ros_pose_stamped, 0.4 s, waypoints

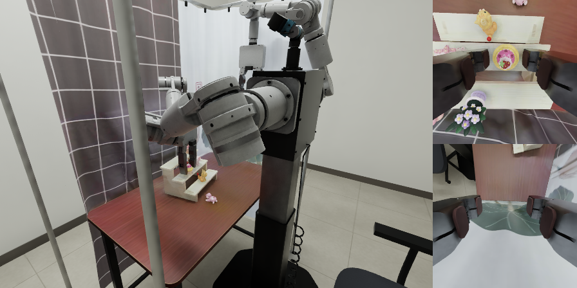R 373 -411 491, 0 4 -100, 100 -1 0, 101. L 478 56 132, 0 0 -100, -21 98 0, 80. Camera -249 797 651, 55 -76 -34, -81 -59 0
right_pose: {position: {x: 0.3733, y: -0.4110, z: 0.4906}, orientation: {x: -0.711, y: -0.703, z: -0.014, w: 0.015}}
right_gripper: {position: 0.1010}
left_pose: {position: {x: 0.4782, y: 0.0557, z: 0.1320}, orientation: {x: 0.106, y: -0.994, z: -0.002, w: 0.002}}
left_gripper: {position: 0.0803}

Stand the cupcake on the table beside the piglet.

right_pose: {position: {x: 0.3734, y: -0.4111, z: 0.4908}, orientation: {x: -0.711, y: -0.703, z: -0.013, w: 0.016}}
left_pose: {position: {x: 0.4782, y: 0.0557, z: 0.1280}, orientation: {x: 0.105, y: -0.994, z: -0.004, w: 0.003}}
left_gripper: {position: 0.0801}
